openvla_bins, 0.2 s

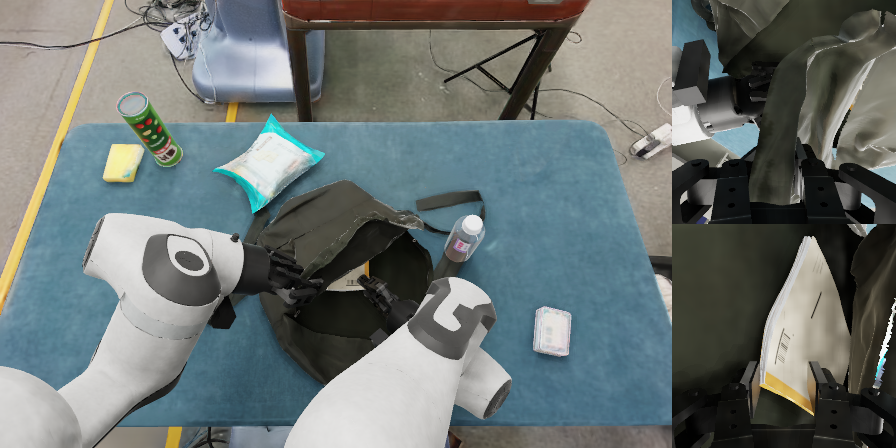R 67 133 838, -51 -37 78, -37 -72 -58, 33. L -40 95 678, 73 22 64, -45 -55 70, 12. Camera 867, -1 -40 -92

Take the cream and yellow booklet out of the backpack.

127 126 129 128 128 128 99 128 128 128 128 128 128 1
